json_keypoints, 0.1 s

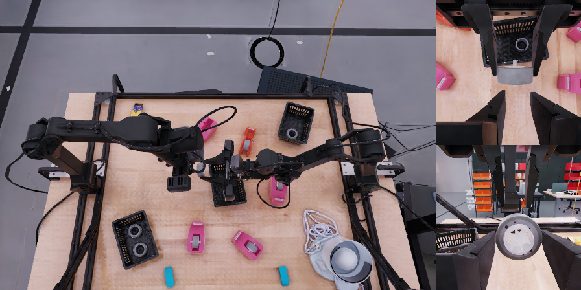R -1 74 178, 1 100 0, 100 -1 0, 42. L -2 112 214, 0 -39 -92, -100 1 0, 23. Camera -302 61 1060, 40 -3 -92, -1 -100 3
{"right": {"points": [-1.1, -46.1, 178.7, -31.3, 74.1, 178.1, 30.3, 73.8, 178.3]}, "left": {"points": [-1.9, 158.7, 324.2, -23.6, 112.3, 213.6, 19.6, 112.0, 213.7]}}

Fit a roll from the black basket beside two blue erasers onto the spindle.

{"right": {"points": [-1.1, -46.1, 178.7, -10.5, 74.0, 178.2, 9.5, 73.9, 178.3]}, "left": {"points": [-2.1, 146.5, 329.7, -24.4, 107.8, 216.2, 19.9, 107.5, 216.2]}}
